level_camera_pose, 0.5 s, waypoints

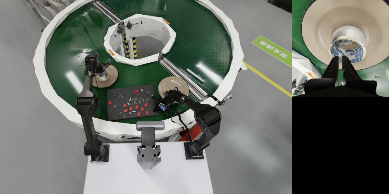R 62 968 396, -44 90 -4, -65 -29 70, 0. L -324 894 679, -5 91 41, -90 14 -41, 6. Camera 997, 0 89 46, 100 0 0
R515742349456590496435471570000 L419723420495591541410514459006

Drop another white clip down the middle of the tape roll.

R516745349457590496435472570000 L417723423499588547406515471035
